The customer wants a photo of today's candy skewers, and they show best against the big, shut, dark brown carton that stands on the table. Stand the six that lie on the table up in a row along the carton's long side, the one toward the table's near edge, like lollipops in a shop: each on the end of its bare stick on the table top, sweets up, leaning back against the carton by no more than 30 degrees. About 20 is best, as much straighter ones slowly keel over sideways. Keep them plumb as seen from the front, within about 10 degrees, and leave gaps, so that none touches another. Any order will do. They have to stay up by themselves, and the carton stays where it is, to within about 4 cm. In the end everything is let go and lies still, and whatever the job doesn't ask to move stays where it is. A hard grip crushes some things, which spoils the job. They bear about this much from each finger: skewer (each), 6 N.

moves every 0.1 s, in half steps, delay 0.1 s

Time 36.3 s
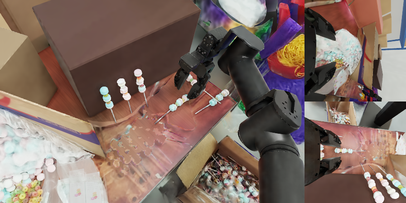C562 R542700365473593475432500573040e574628302 L380649235502557582600501497083e426659147

hold
hold
hold
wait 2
R498506495
R498510490
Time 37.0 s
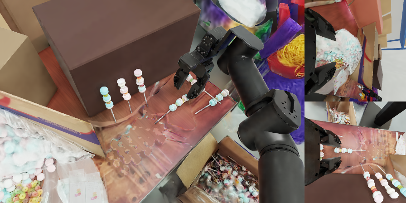C562 R541701365473593475431500573040e575629302 L380649235502557582600501497083e426659147

R498522486499502502500
R495530482
R493536481
R494536484
R496532489
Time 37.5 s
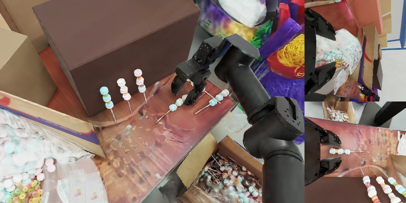C562 R539707361472593475432499573040e578633299 L380649235502557582600501497083e426659147

R497530492e495498502
R497522497497500501490e493494506
R509514500499500497490
R505506502500502500486e503500499
R502500501500500500490
